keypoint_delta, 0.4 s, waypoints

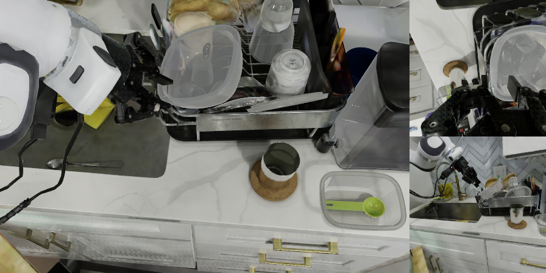R -64 493 330, 52 82 22, 7 -29 95, 37. Camera 963, 0 89 45, 100 -1 0

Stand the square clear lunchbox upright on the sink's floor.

R537549519497500499497506491
